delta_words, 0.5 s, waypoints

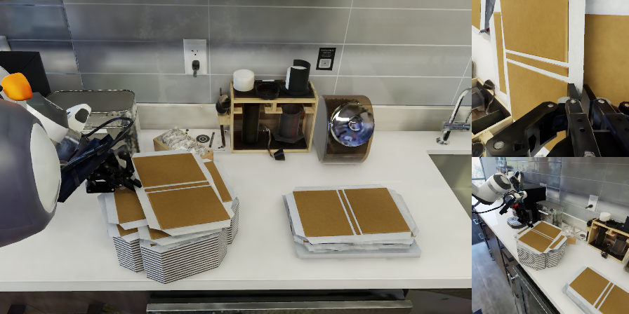R -213 604 666, 62 76 22, -70 65 -30, 10. Camera 777, 1 62 79, 100 -2 0

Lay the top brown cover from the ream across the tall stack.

R left 12 down 9 away 6 tipaway 1 ccw 1 tipleft 1 close 10
